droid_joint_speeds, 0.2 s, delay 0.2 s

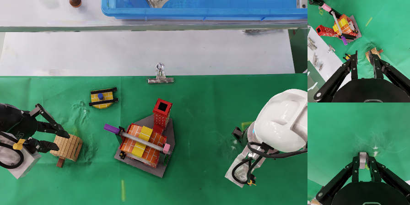R joints 111 -67 -105 74 -104 -72 -1, 436 -242 18, 10 -14 -98, 54 84 -6, 18. L joints -123 41 83 -61 68 91 34, 402 216 199, 2 -44 -90, -68 65 -34, 31. Camera 249 10 891, 33 1 -94, 2 -100 0

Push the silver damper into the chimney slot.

[0.18, -0.06, 0.06, 0.01, 0.24, -0.02, -1.37, 0.97, 0.00, 0.00, 0.00, 0.00, 0.00, 0.00, 0.00, 0.67]
